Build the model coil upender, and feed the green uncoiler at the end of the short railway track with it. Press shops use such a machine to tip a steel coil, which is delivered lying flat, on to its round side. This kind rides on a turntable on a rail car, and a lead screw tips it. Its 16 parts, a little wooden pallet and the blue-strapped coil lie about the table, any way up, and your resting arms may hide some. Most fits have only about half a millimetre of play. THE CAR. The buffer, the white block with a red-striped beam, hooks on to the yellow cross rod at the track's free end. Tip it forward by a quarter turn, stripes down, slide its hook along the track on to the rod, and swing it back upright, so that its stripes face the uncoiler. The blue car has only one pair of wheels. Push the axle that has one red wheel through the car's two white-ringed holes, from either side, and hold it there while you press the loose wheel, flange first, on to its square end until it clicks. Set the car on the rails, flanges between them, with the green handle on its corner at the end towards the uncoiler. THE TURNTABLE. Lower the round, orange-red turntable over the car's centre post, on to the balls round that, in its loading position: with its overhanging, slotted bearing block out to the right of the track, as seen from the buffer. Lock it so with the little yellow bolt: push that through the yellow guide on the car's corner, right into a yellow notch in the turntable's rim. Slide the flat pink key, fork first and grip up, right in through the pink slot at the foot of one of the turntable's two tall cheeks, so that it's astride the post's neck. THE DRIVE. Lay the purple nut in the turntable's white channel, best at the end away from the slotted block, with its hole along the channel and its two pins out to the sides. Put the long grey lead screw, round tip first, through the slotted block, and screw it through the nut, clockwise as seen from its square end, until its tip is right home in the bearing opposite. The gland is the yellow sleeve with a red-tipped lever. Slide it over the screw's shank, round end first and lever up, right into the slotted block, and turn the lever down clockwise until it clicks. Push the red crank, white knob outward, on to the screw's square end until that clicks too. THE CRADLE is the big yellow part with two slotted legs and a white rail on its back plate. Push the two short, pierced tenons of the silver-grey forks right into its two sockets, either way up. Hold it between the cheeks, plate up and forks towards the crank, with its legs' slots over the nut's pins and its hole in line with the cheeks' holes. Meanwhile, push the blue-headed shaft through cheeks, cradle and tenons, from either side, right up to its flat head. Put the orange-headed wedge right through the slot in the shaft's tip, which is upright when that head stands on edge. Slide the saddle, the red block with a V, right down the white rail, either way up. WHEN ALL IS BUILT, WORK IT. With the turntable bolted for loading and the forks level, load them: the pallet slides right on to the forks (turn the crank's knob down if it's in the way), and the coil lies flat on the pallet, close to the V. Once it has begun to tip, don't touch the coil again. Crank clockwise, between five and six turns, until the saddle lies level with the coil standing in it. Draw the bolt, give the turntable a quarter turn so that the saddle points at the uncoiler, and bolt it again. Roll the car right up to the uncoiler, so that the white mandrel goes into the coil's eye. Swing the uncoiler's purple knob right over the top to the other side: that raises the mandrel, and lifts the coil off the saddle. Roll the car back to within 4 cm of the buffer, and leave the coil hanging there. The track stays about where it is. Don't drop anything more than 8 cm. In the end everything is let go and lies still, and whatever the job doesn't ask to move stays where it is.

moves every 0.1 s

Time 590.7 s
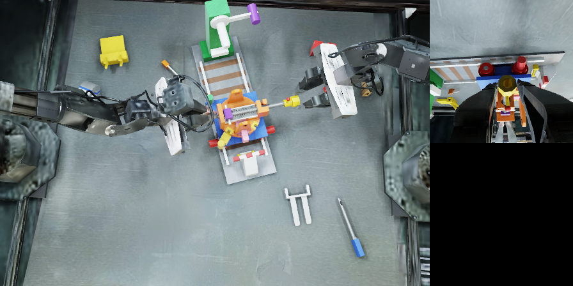C576 R544714328451586488522499402021 L502710318586546523473502596000

R493499499
R492499499
R492499499
R491500498
R491500498
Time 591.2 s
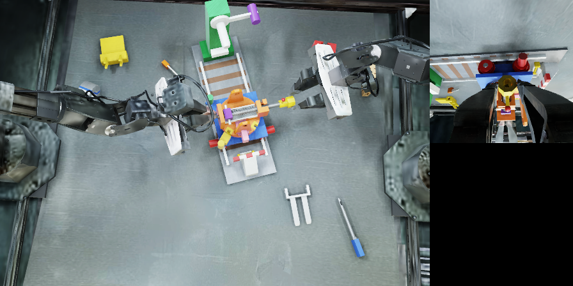C576 R541714327451586488522499402021 L502710318586546523473502596000

R491499498
R491500498
R491500498
R491500498
R494500499
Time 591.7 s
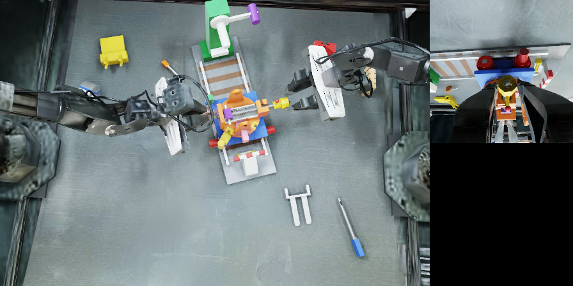C576 R538714326451586488522499402021 L502710318586546523473502596000

R497500499
R498500499
R499500500
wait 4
R496500499
R494499499500499499490
R494500498
